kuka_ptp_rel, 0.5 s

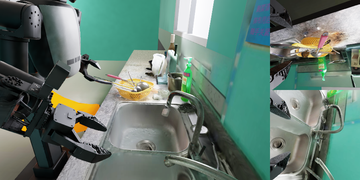R joints 4 -8 -48 -128 32 48 93, 372 -453 331, 75 30 -59, 36 -93 -2, 92. L joints 101 23 4 -147 92 -13 -22, 132 232 297, 89 -17 -43, 39 -19 90, 92. Camera 469 -787 625, -9 92 -38, 100 9 0

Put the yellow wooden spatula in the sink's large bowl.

L: PTP_REL {A1 -9.12, A2 7.22, A3 -7.32, A4 2.93, A5 6.55, A6 -6.69, A7 -2.84}
